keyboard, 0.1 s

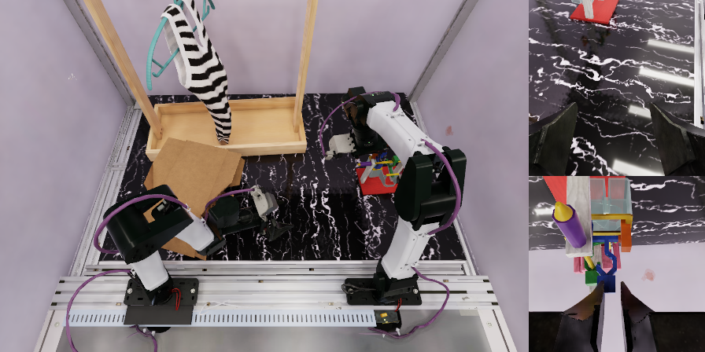R 347 698 496, 39 92 11, -8 -8 99, 17. L 51 765 323, 95 11 29, 29 -1 -96, 77. Camera 853, -1 86 51, 100 2 0

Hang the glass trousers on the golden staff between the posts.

R> x17
